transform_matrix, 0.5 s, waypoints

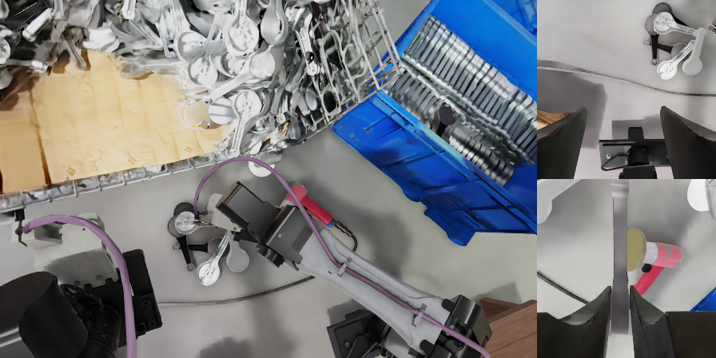R 312 -27 164, 19 0 -98, 86 -49 16, 16. L 280 245 390, 49 0 -87, -3 -100 -2, 69. Camera 315 114 873, 12 -23 -97, -28 -94 19
right matrix: 0.479 0.857 0.188 0.312 0.873 -0.488 -0.001 -0.027 0.091 0.164 -0.982 0.164; gripper: 0.016
left matrix: 0.872 -0.029 0.489 0.280 -0.034 -0.999 0.001 0.245 0.489 -0.017 -0.872 0.390; gripper: 0.069

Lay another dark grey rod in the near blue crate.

right matrix: 0.690 0.641 0.337 0.332 0.650 -0.753 0.102 -0.181 0.319 0.148 -0.936 0.312; gripper: 0.000
left matrix: 0.745 0.035 0.666 0.286 -0.031 -0.996 0.086 0.127 0.666 -0.085 -0.741 0.226; gripper: 0.051
